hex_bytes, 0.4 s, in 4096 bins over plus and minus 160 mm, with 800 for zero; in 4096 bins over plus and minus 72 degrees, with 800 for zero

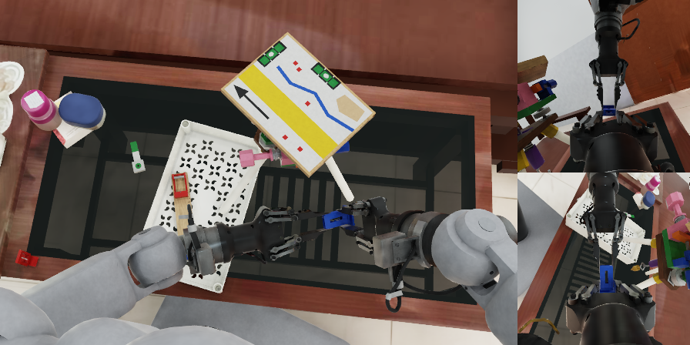R 146 992 214, -44 84 31, -16 -41 90, 26. L 116 988 207, 97 11 22, 16 41 -90, 25. Camera 1193, 0 96 29, 100 0 0

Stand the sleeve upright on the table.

80080080080080080089A7FE80F7FE800800800FFF
